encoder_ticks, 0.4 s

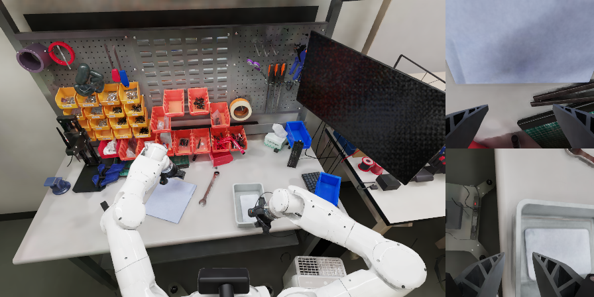R joints 58 -30 -48 -121 50 35 51, 386 -141 117, 23 31 -92, 96 5 26, 28. L joints -25 -64 52 -47 64 -53 20, 665 255 80, 37 -12 -92, 31 95 0, 66. Camera -104 7 1058, 70 0 -71, 0 -100 0
2707,1703,1500,669,2614,2447,2632,28,1768,1320,2640,1513,2777,1448,2274,66

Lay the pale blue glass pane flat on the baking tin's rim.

2710,1731,1495,637,2575,2389,2615,29,1821,1294,2642,1568,2779,1471,2290,66
